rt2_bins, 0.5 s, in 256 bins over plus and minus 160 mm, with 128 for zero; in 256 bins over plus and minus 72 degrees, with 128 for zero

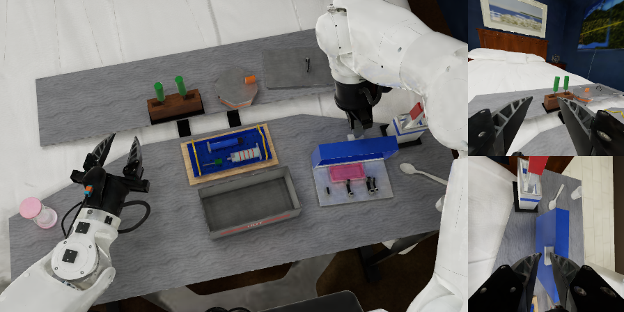R 414 -265 249, -36 -15 -92, -93 8 35, 21. L 472 199 286, 91 -40 -12, -39 -92 9, 44. Camera 72 65 1143, 35 -8 -93, -22 -98 0

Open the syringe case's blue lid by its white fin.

0 139 127 124 128 124 128 193 128 128 128 128 128 128 117
